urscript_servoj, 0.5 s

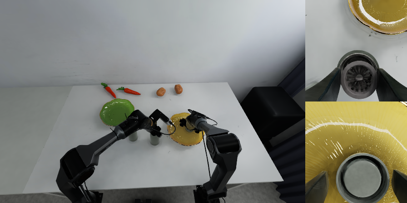R joints 8 106 -59 -23 33 57, 378 -295 24, 29 -18 -94, -51 -86 1, 77. L joints -48 104 -94 -1 58 1, 295 -49 178, 27 -31 -91, -76 -65 -1, 41. Camera -69 -17 854, 64 -3 -77, -5 -100 0
servoj([0.1358, 1.8443, -1.0276, -0.4101, 0.5803, 0.9880]) # right
rq_move(58) # right
servoj([-0.8335, 1.8073, -1.6324, -0.0170, 1.0198, 0.0212]) # left
rq_move(150) # left

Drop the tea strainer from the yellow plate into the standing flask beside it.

servoj([0.1335, 1.8444, -1.0232, -0.4115, 0.5777, 0.9904]) # right
rq_move(57) # right
servoj([-0.8302, 1.8097, -1.6364, -0.0201, 1.0032, 0.0159]) # left
rq_move(162) # left
